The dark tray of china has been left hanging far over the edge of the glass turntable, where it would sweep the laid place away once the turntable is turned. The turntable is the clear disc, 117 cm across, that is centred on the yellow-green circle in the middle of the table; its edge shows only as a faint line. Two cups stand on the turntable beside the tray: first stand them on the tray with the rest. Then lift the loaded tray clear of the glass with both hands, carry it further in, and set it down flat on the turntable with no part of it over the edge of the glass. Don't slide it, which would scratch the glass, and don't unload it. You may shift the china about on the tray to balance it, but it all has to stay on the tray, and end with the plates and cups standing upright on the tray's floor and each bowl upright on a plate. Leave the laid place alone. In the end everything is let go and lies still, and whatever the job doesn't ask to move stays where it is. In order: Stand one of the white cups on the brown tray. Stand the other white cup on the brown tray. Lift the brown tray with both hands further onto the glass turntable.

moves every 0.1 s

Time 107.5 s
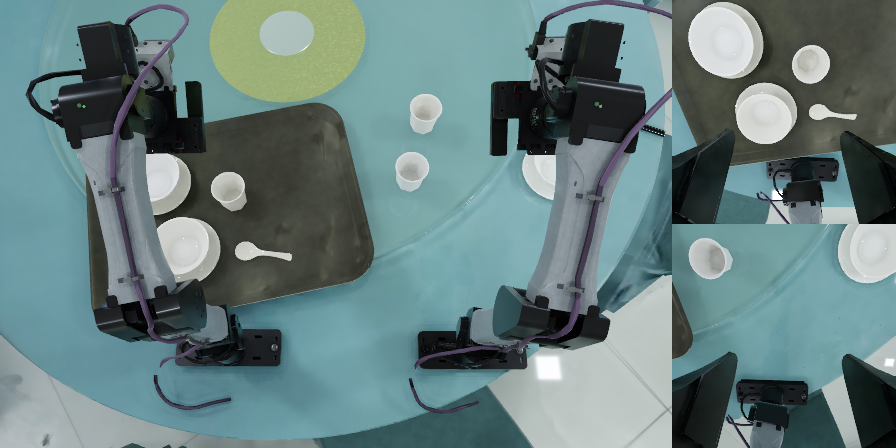C570 R571682347497589546600503500087 L432682353497586550600502504087

R494507503500499500500
R487513507499497500500
R479520511499495500500
R473520514500495500500
R472521515502495499500
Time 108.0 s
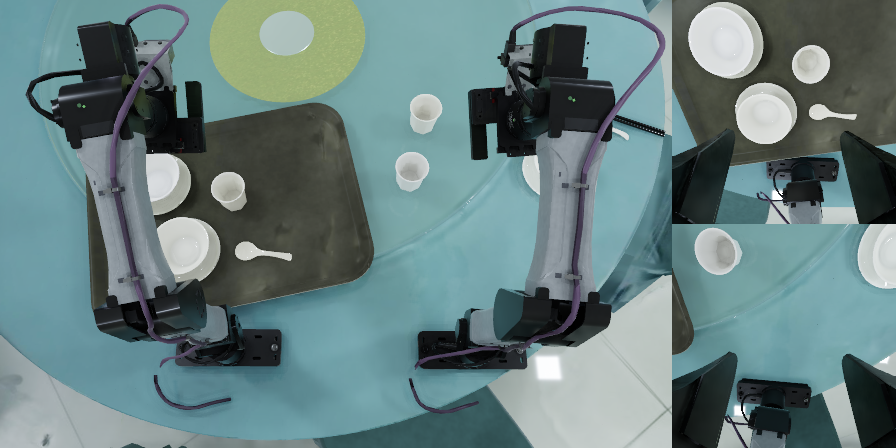C570 R564690350493591540600504508087 L432682353497586550600502504087

R473520516503496499500
R474520517503497499500
R474518518504497500500
R474519518503497500500
R473521519502497500500
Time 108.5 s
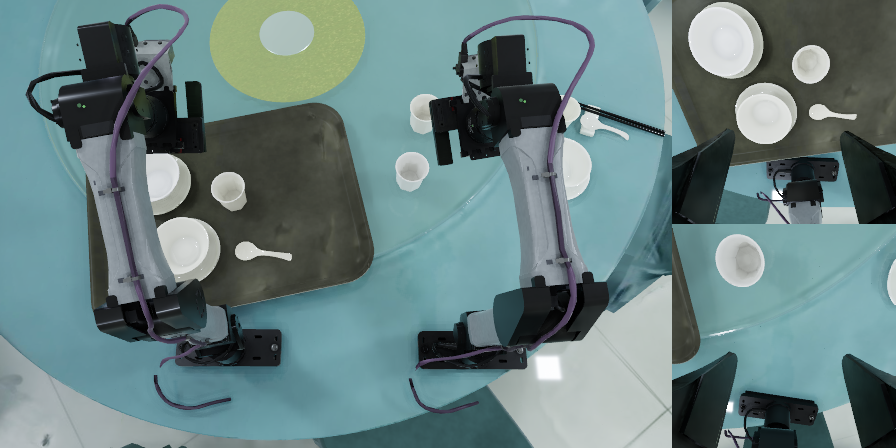C570 R553701355491592538599503517087 L432682353497586550600502504087

R472524520501497500500
R472527520500496500500
R472528520500496500500
R472527519500496500500
R480518515
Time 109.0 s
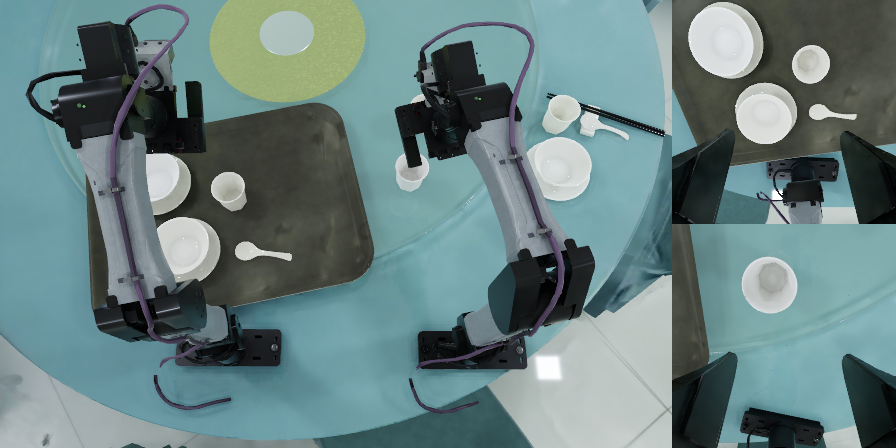C570 R542711360488593535597503525087 L432682353497586550600502504087

R483517513501499501500
R486516512501499501500
R486517510
R488518508
R491517506
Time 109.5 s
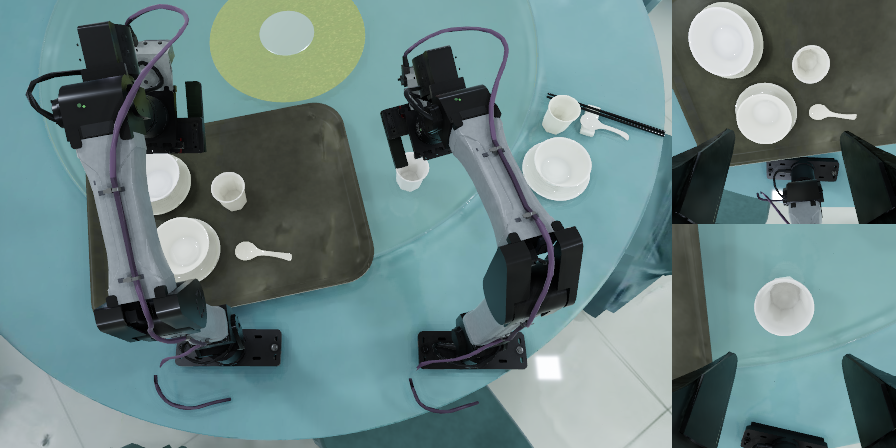C570 R537718364487593535596503528087 L432682353497586550600502504087

R494514505
R495511504
R496510504
R496510503
R496512502
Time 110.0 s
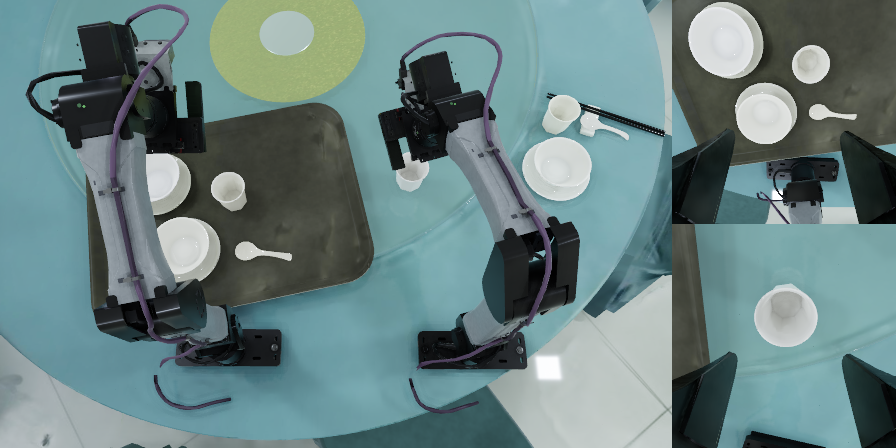C570 R536722365486592536596503528087 L432682353497586550600502504087

R496513502
R497510501
R497507501
R497504501
R497503501
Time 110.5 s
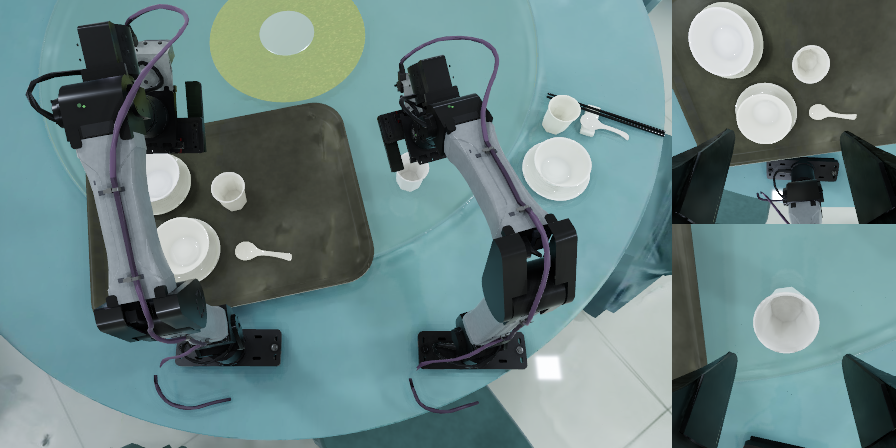C570 R536724366486592536596503528087 L432682353497586550600502504087

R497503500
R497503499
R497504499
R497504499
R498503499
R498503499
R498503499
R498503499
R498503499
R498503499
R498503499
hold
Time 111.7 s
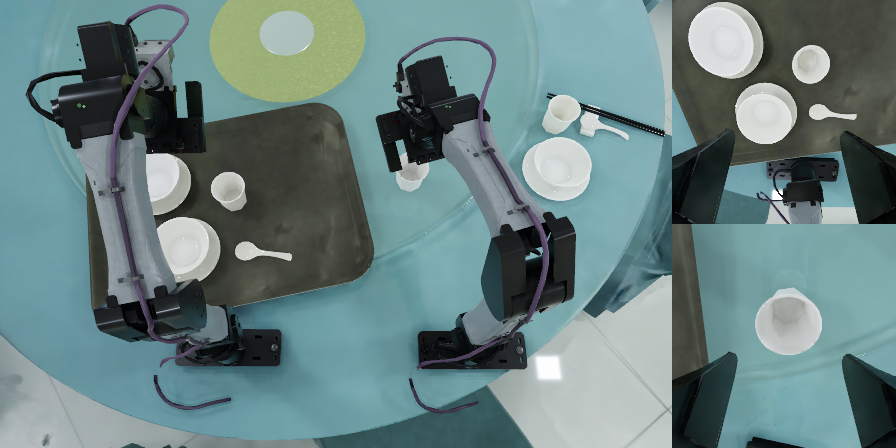C570 R535724366487592536596504527087 L432682353497586550600502504087

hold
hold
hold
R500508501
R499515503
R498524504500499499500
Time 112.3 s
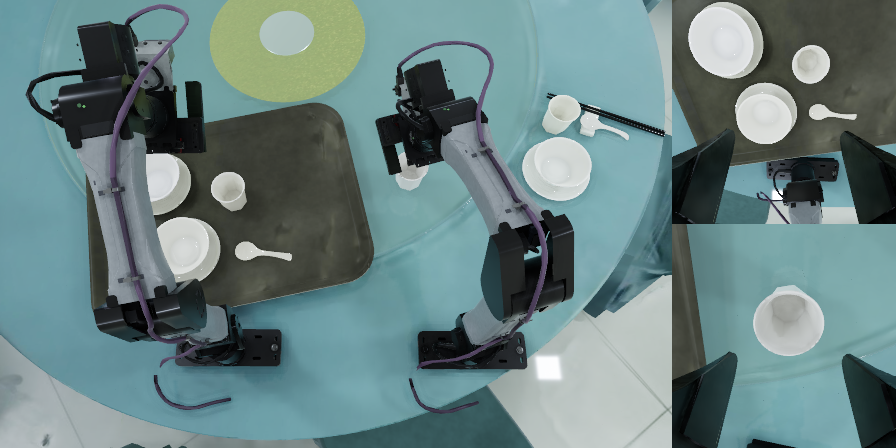C570 R535727365487593535596504527087 L432682353497586550600502504087

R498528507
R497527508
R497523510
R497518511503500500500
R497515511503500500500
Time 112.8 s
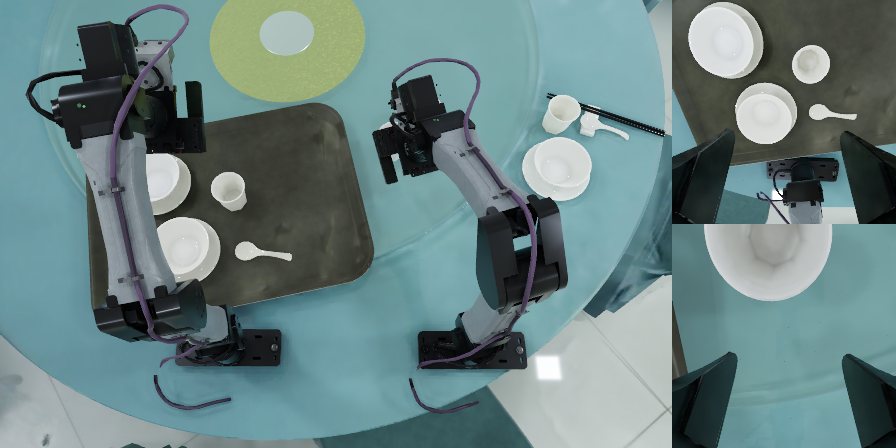C570 R535739366488594533596503527087 L432682353497586550600502504087

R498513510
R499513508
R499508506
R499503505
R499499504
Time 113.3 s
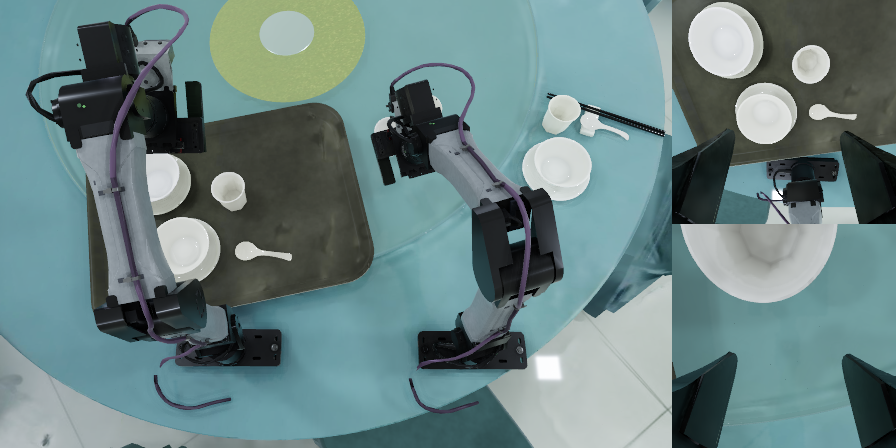C570 R534743368488593534596502527087 L432682353497586550600502504087

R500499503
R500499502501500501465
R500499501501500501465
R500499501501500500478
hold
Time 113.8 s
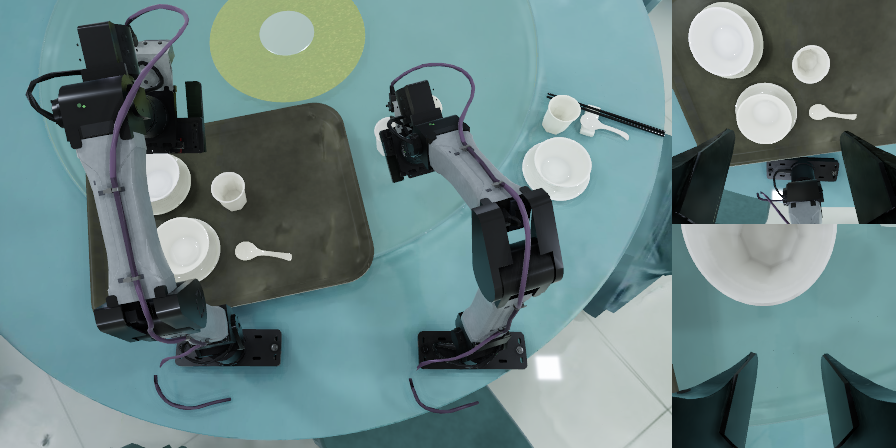C570 R534743368488593535596502527053 L432682353497586550600502504087

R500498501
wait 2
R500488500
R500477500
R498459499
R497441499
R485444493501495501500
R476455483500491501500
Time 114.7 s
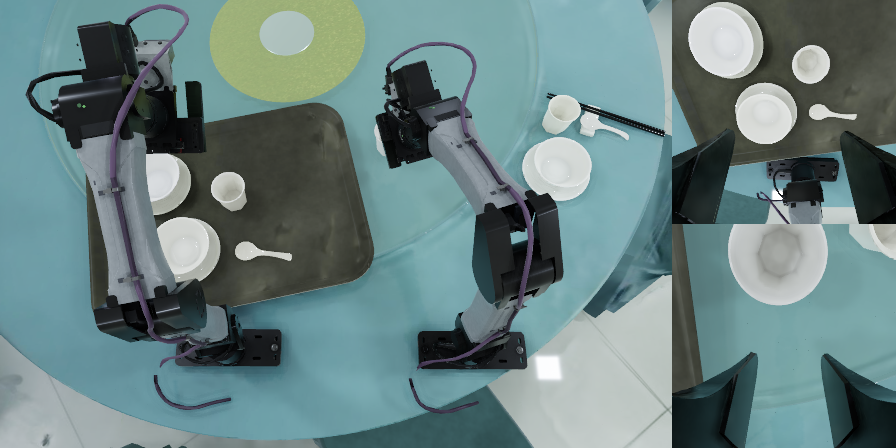C570 R531732370487592536596502529053 L432682353497586550600502504087

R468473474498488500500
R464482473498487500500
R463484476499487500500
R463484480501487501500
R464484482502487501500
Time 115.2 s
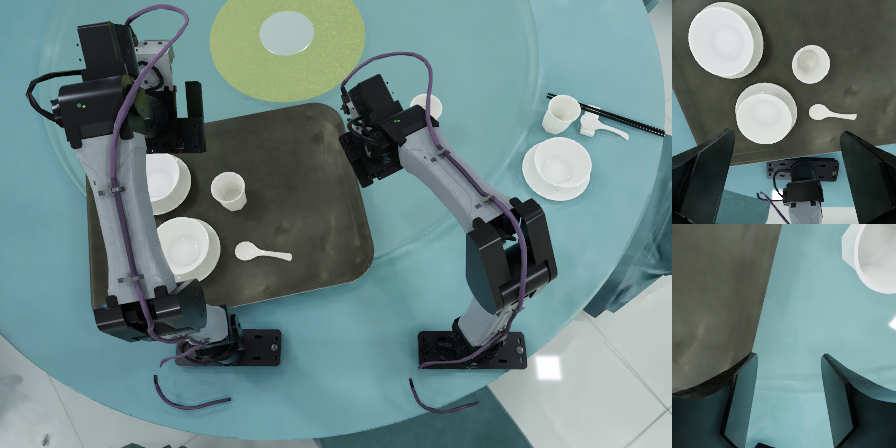C570 R515730361482594530588502547053 L432682353497586550600502504087

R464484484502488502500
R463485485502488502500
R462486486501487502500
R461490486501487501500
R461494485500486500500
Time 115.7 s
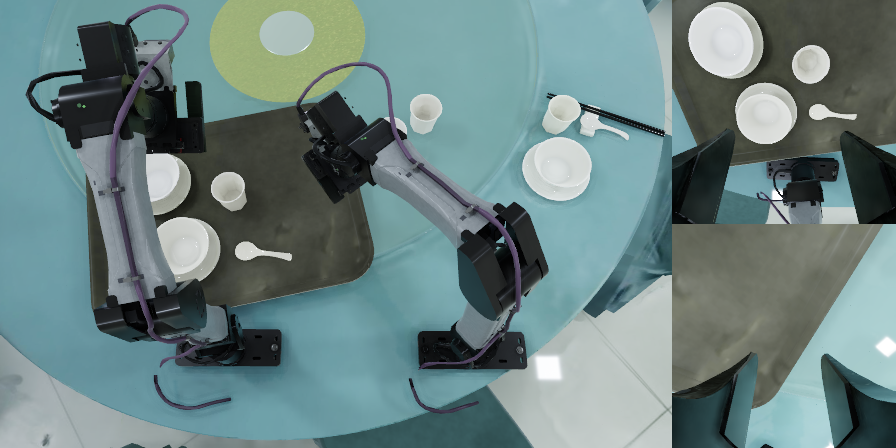C570 R499728355475592529578502562053 L432682353497586550600502504087

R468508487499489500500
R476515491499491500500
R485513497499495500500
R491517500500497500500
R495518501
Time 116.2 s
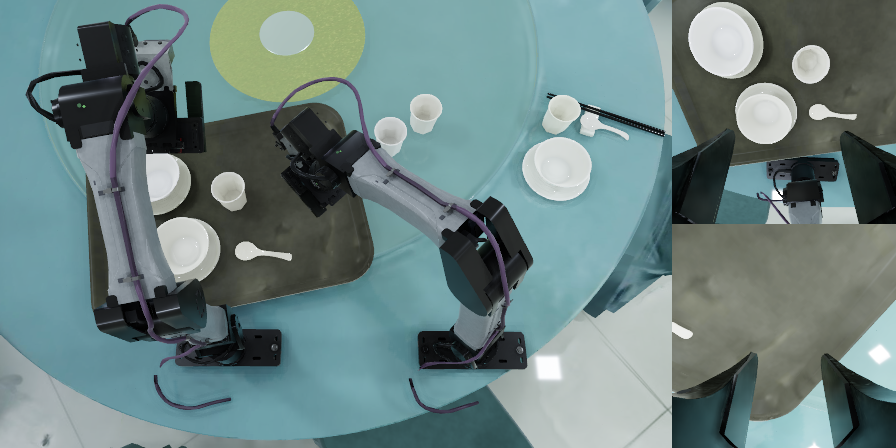C570 R491733351473593525573502569053 L432682353497586550600502504087

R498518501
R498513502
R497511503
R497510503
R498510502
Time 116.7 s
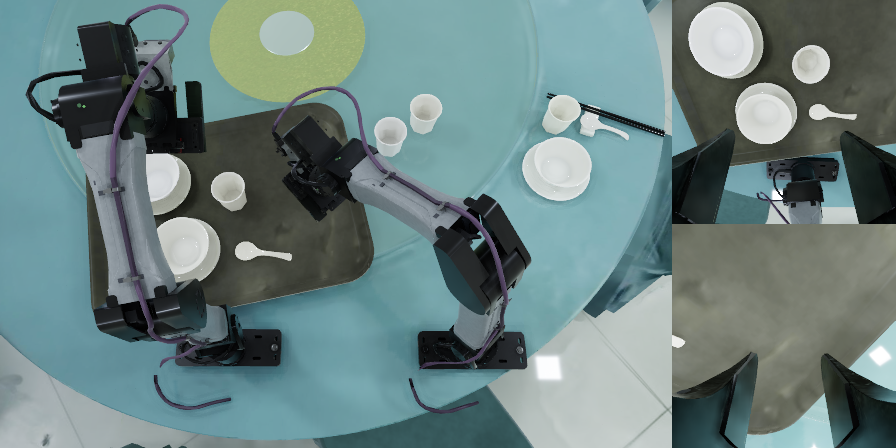C570 R491738351473593526573502569053 L432682353497586550600502504087

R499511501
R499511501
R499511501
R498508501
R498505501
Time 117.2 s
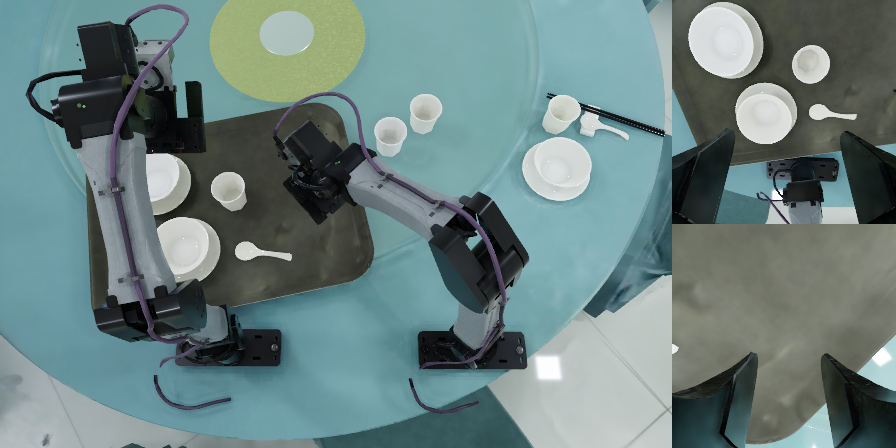C570 R491741351473593526573502569053 L432682353497586550600502504087

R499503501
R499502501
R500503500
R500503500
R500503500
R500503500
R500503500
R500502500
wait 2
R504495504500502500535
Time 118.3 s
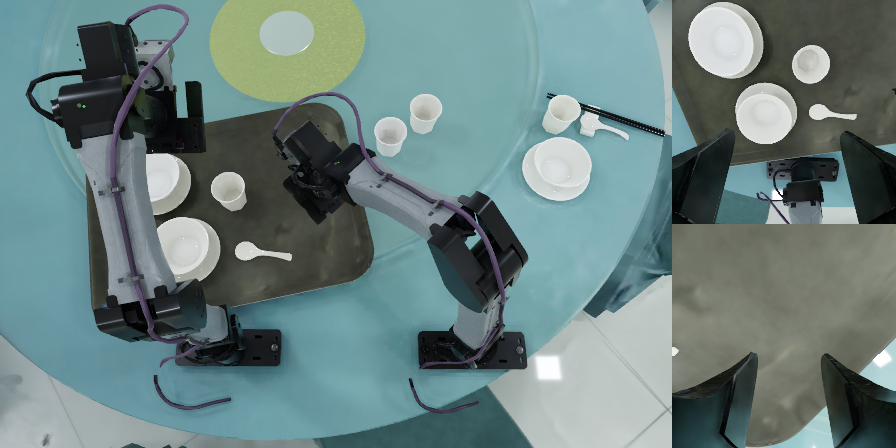C570 R491741352473593526573502569059 L432682353497586550600502504087

R508489508500505500535
R516476516502512501522
R522463522503518501500
R530456529505523501500
R533453531505526502500
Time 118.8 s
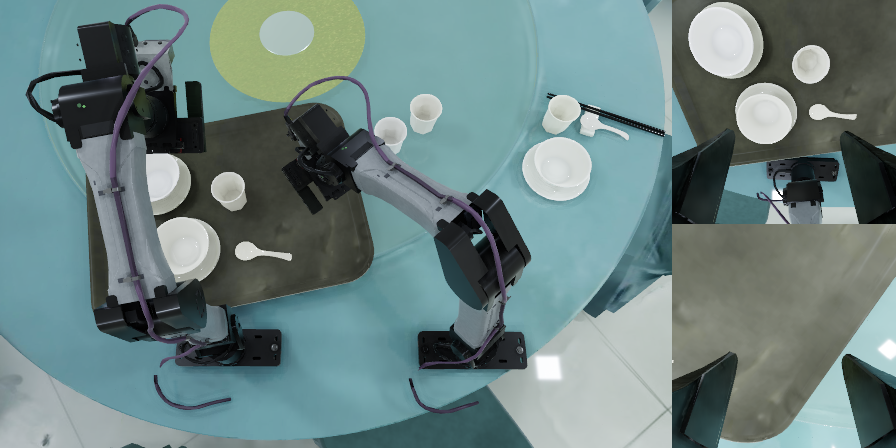C570 R494736357476592531580501560087 L432682353497586550600502504087

R534460526505526501500
R534465523505525502500
R534470523505525502500
R535471524506526502500
R535469528507528502500
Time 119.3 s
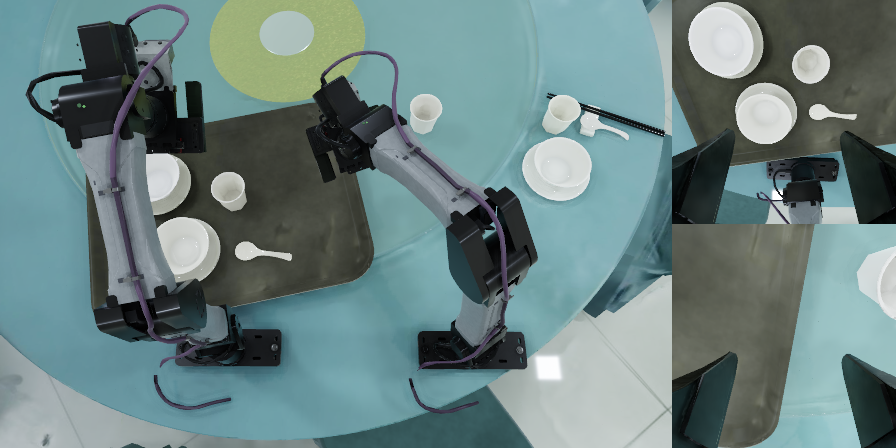C570 R505730366486591540594500534087 L432682353497586550600502504087

R535470529507528502500
R535473529507528502500
R536478528505528501500
R527486518503521500500
R525491516502519500500
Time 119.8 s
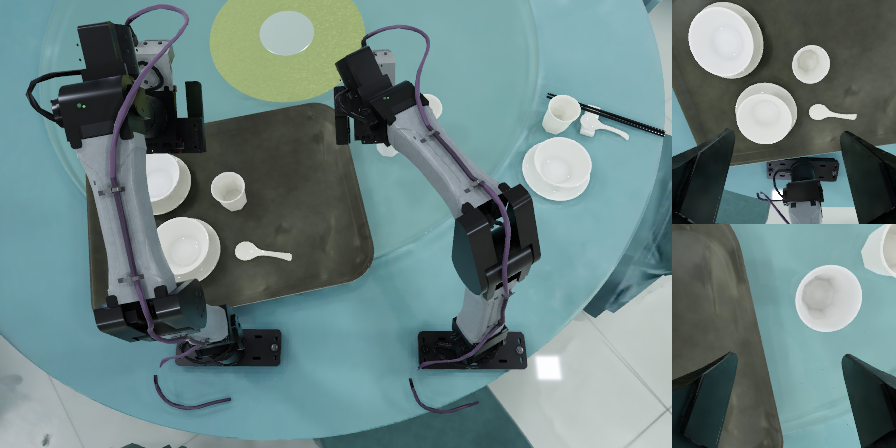C570 R516722377498586551600502501087 L432682353497586550600502504087

R524492514501518500500
R524491516502518500500
R523494516502516500500
R519498511501513499500
R515500509501510499500
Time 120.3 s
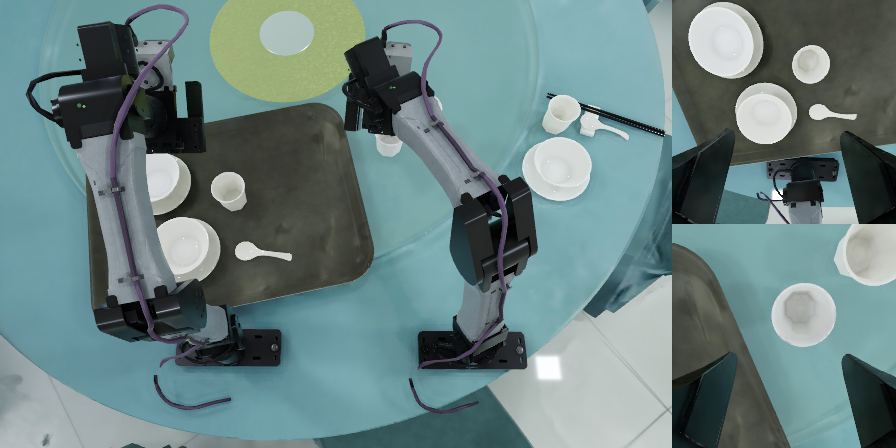C570 R521723381506585552599502485087 L432682353497586550600502504087

R512499508501508499500
R511499507501506500500
R510500507502504500500
R509502507502504500500
R508504507501503500500
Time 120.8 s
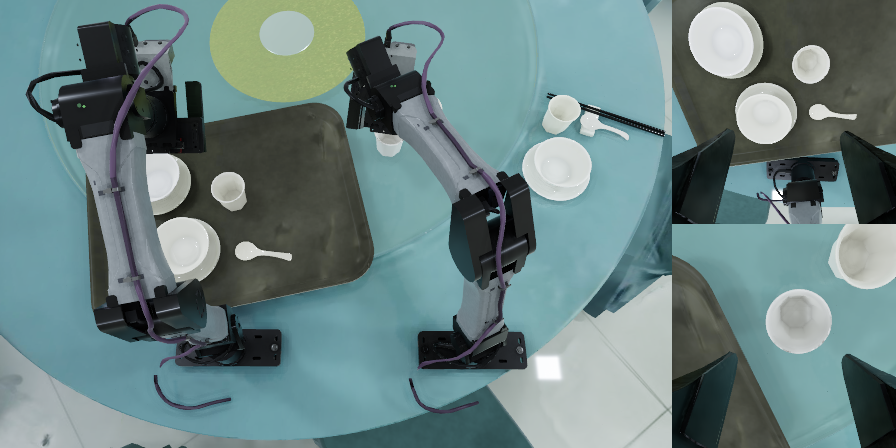C570 R522724383507585552598503482087 L432682353497586550600502504087

R508505505501503499500
R508504505
R508503504
R507501504
R508501504
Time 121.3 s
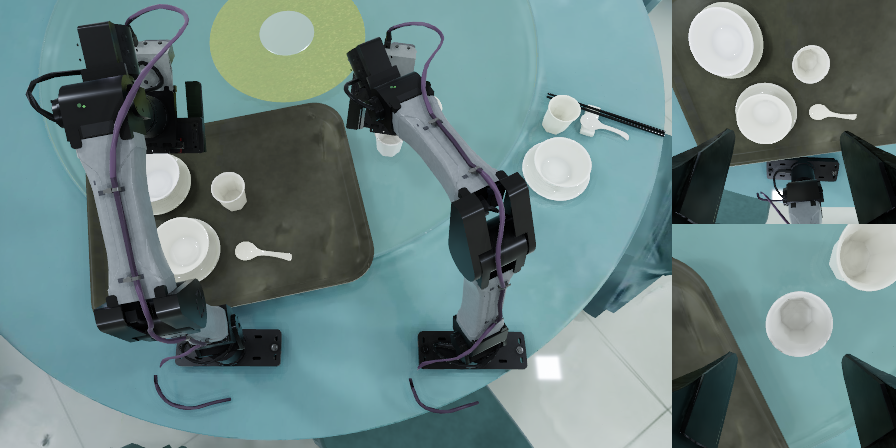C570 R522725383507585552598503482087 L432682353497586550600502504087

R508501504
R508501503
R508501503
R508501503
R508501503
R508501503
R507501503
R504501502
R502501501
hold
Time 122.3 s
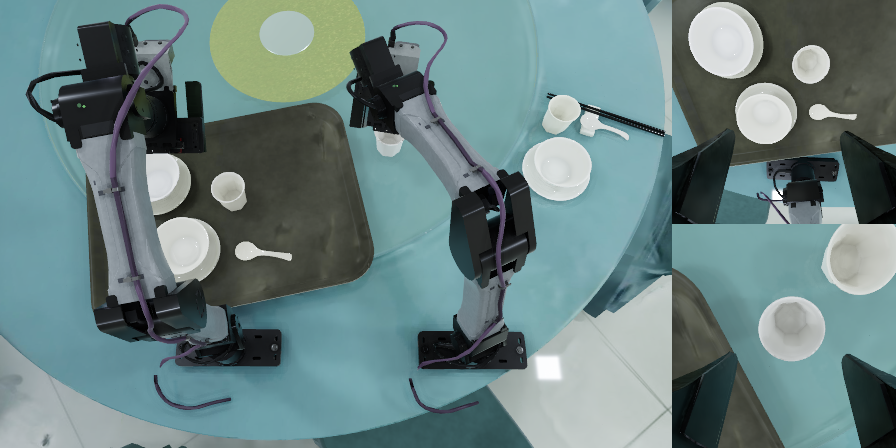C570 R524725384509585552598502480087 L432682353497586550600502504087

hold
R501510503
R502519506
R503528508
R502529509
R501523510
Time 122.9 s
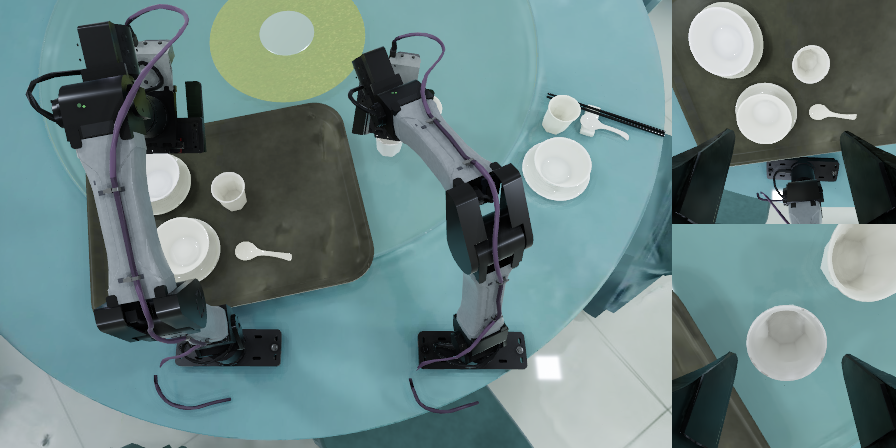C570 R525734384511586550598500478087 L432682353497586550600502504087

R499516510502499502500
R498511510503498502500
R498509509502498502500
R498507506
R497507505
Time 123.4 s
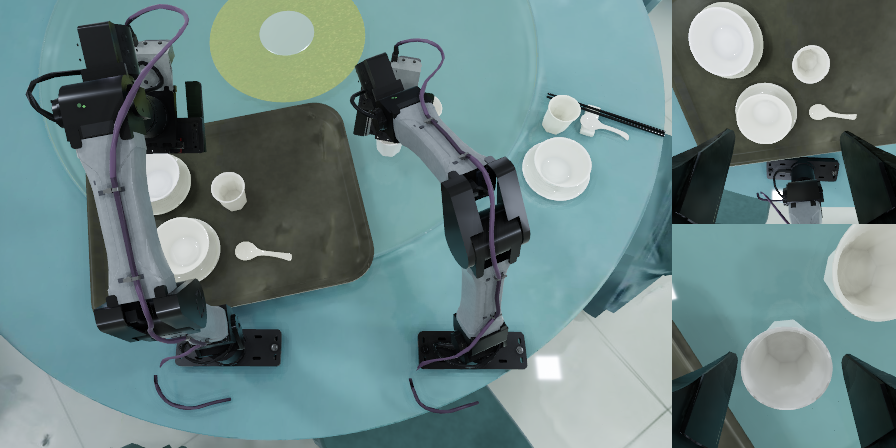C570 R526739387511585552597502477087 L432682353497586550600502504087

R497508504
R497509504500497501500
R497510503499497501500
R497507502499497501500
R497504502499497501500
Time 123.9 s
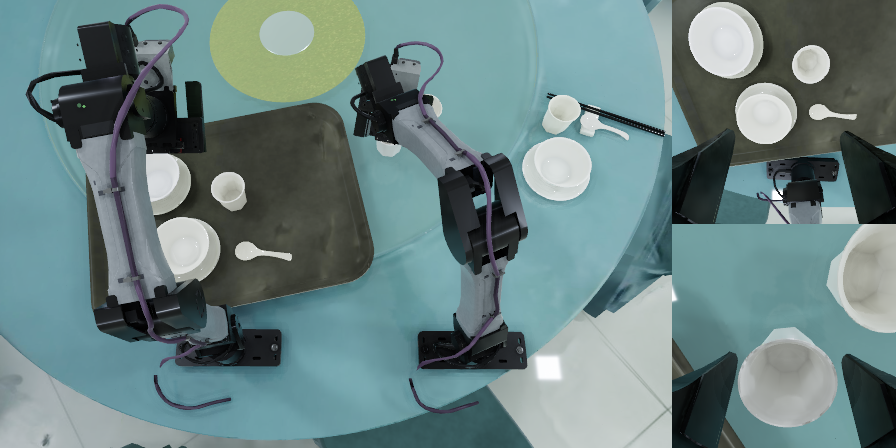C570 R526742388511585552597502476087 L432682353497586550600502504087

R497502501499497501500
R497501500499497501500
R497501500499497501500
R497500500499497501465
R497501500499497501465
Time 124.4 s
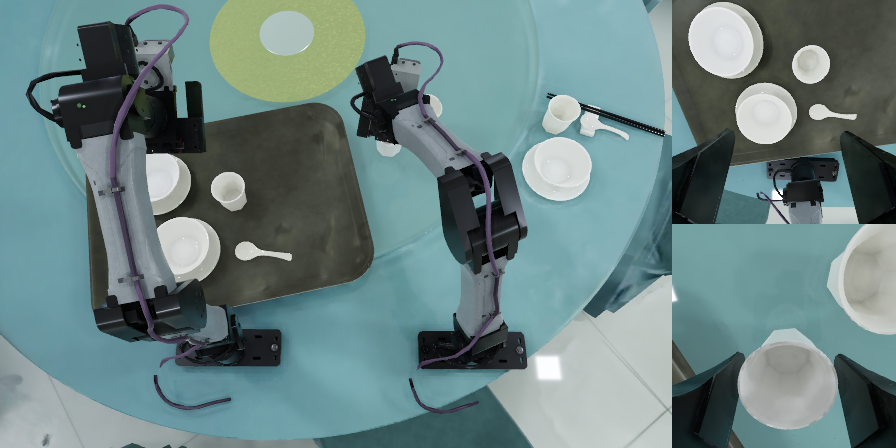C570 R526743388511585552597502476069 L432682353497586550600502504087

R497500500499497501478
R497500500499497501489
R497500500499497501489
R497500500499497501489
R497500500499497501490
R497500500499497501490
R497500500500497501490
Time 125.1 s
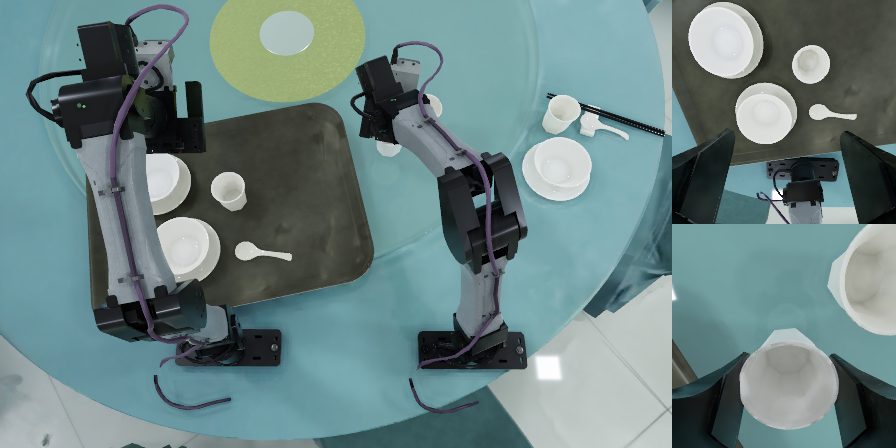C570 R526743388510585552597502477064 L432682353497586550600502504087

R498500500
hold
hold
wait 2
R499490500
R498479499
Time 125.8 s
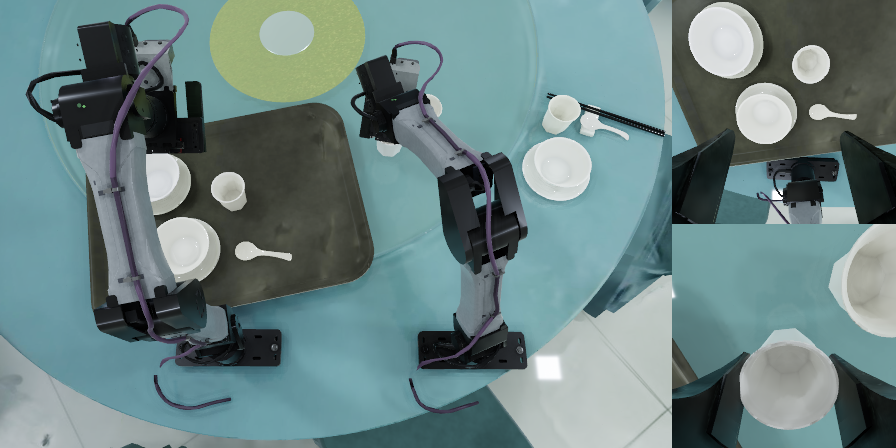C570 R526743389510585552598502479064 L432682353497586550600502504087

R497461499
R496442499
R489441501502495500490
R482450498501490499490
R472469492499483498490
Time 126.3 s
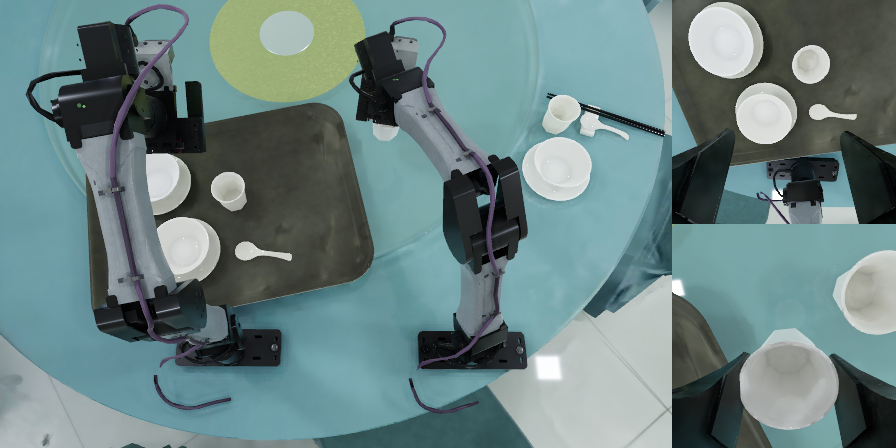C570 R523730391505585553599504484064 L432682353497586550600502504087

R462479490499477498490
R453485493500473498490
R451489496500472498490
R451491500501472499490
R451492500501472499490
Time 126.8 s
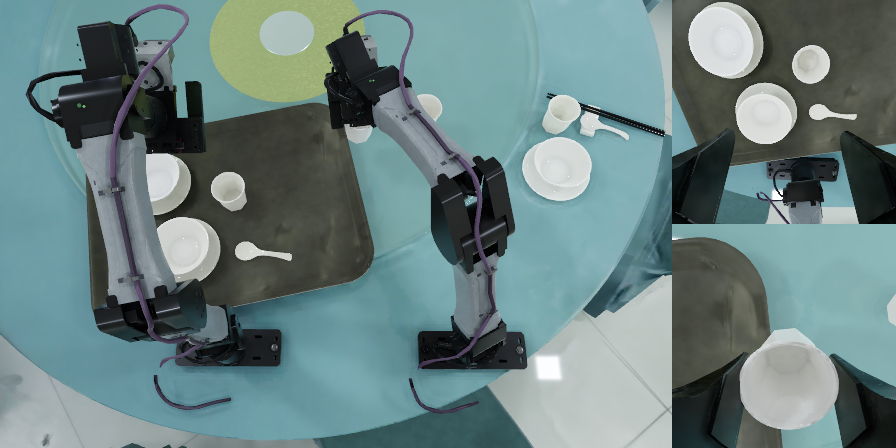C570 R507728390489586551599504515064 L432682353497586550600502504087

R450492500501472499490
R449490501502472499490
R451491500502471500490
R454494497501471499490
R463504496501477499490
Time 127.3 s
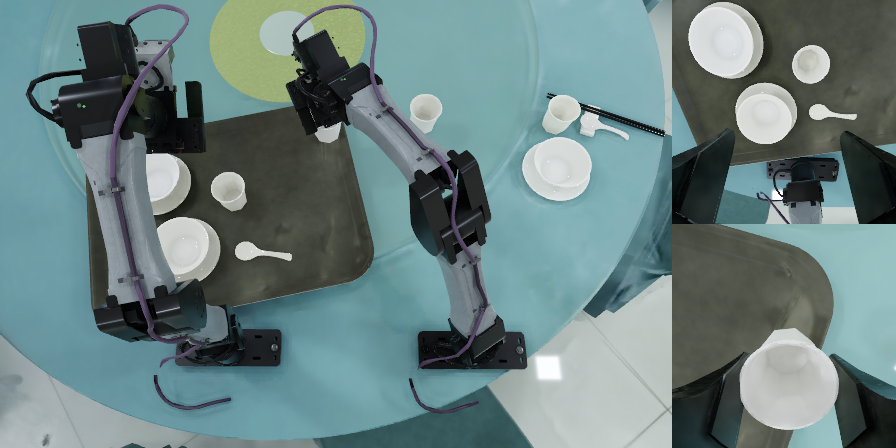C570 R490729392473585545589503546064 L432682353497586550600502504087

R471512496501483499490
R480510496501490500490
R485511499502494501490
R489512500502496501490
R490513501502497501490
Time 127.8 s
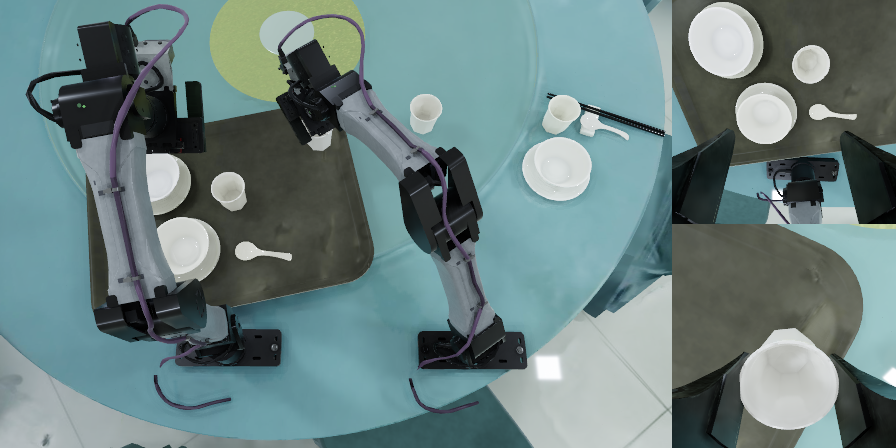C570 R486736391470586541584503555064 L432682353497586550600502504087

R490508501502498501490
R490506502503498501490
R490504502503498501490
R490504501503498501490
R490504501
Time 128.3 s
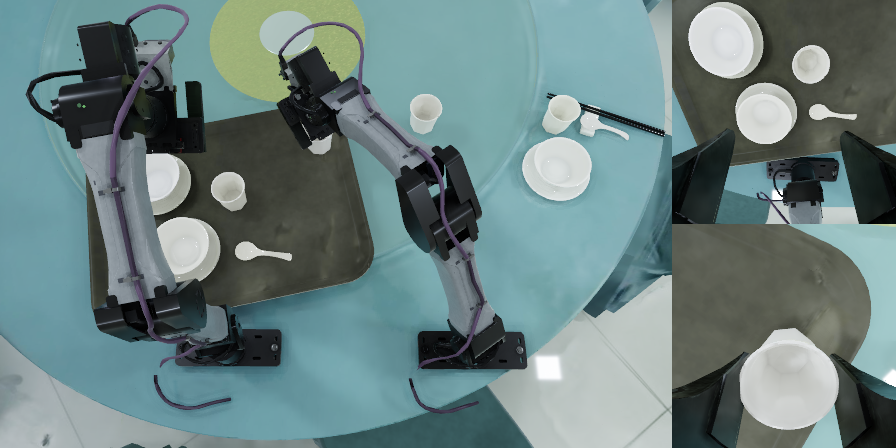C570 R486739391470586541583503555064 L432682353497586550600502504087

R491506500
R491505500
R491503500
R490499501
R490498500
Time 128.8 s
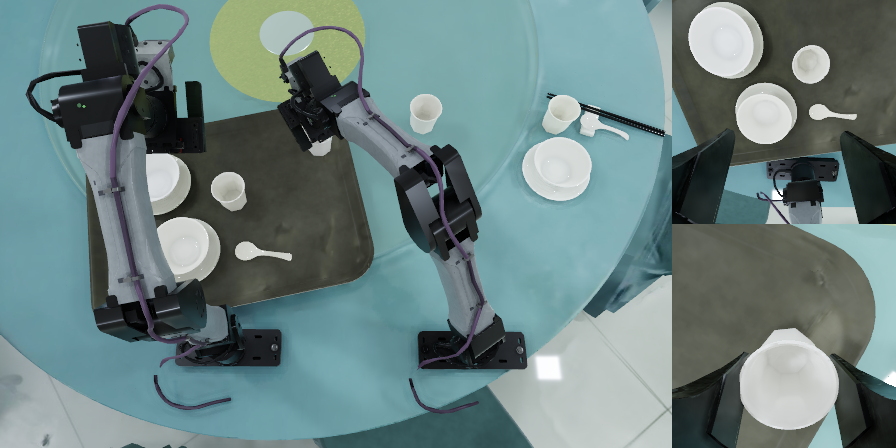C570 R486742392469586542583503555064 L432682353497586550600502504087

R491499500
R491499499
R491499499
R492499499
R492498499
R491499499
R492499499
R492499499
R492498499
R492499499
R492499499
R492498498
R492498499
R492498499
R492498499
R492498499
R492498499
R492498499
R493499499
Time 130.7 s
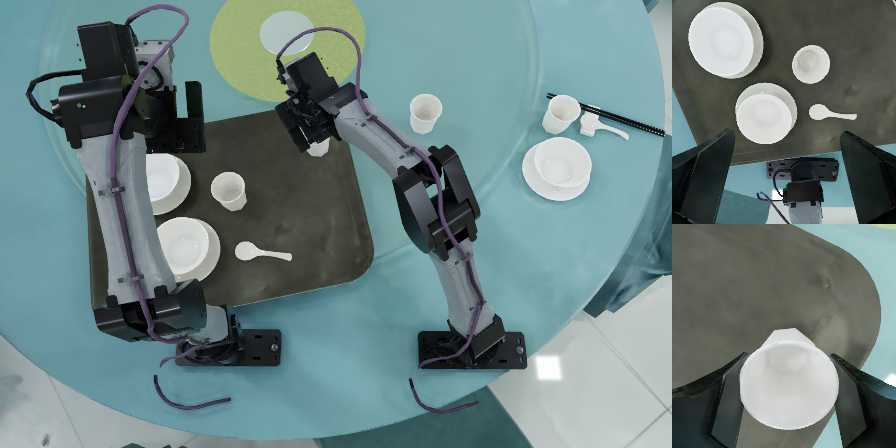C570 R484742391468585542582503557064 L432682353497586550600502504087

R496498500
R499498502
R501499502
R501498502
R501499502500501500524
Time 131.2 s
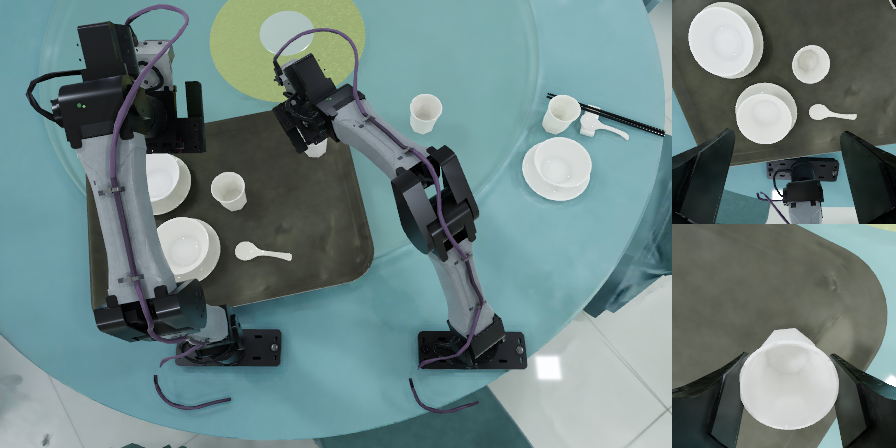C570 R483742391468585542582503557066 L432682353497586550600502504087

R501499502500501500524
R501498502500501500519
R502499502
R502499502
R502499502
R501499502
R501488502
R502478502
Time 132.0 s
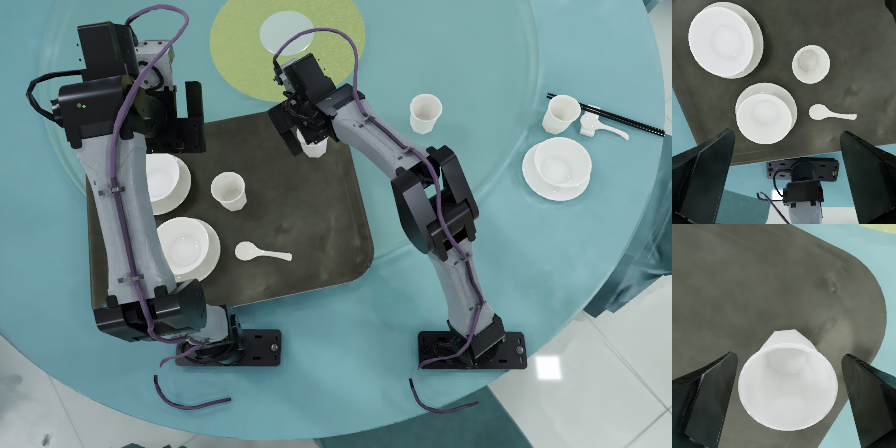C570 R483741392468585542582503557087 L432682353497586550600502504087

R502463501
R504456498
R509453493497501498500
R515454489496501497500
R530468488493505496500
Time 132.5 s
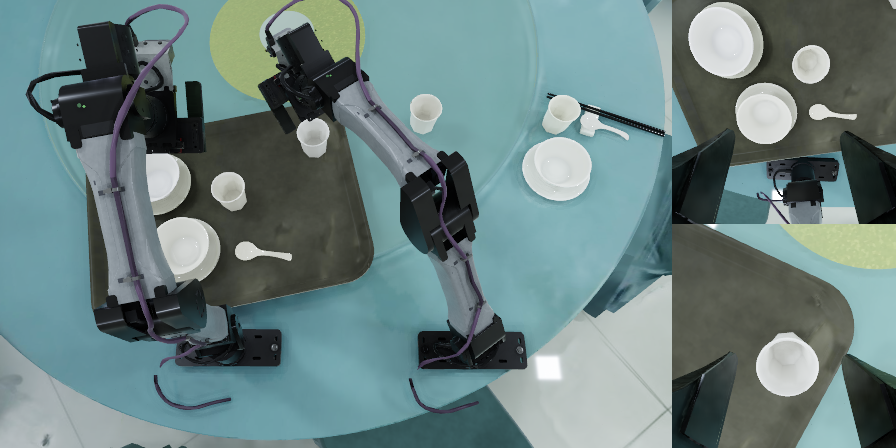C570 R481724395465581546582503557087 L432682353497586550600502504087

R544480490492508496500
R554492491492511496500
R561491495493513497500
R561487494495513498500
R557479494497513499500
